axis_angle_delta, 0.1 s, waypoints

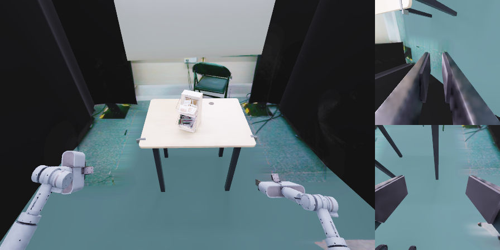R 624 -388 80, 69 3 -72, 3 -100 -1, 88. L 617 474 181, 61 7 -79, -79 -8 -61, 16. Base. Camera 118 -2 887, 76 1 -65, 1 -100 -1

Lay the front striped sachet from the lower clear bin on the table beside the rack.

right position: 0.0 0.0 0.0; rotation: 0.97 -0.09 -0.24 0.1
left position: 0.0 -0.1 -0.1; rotation: -0.53 -0.20 0.83 0.2; gripper: 1.5
base: 1.9 0.1 -2.2
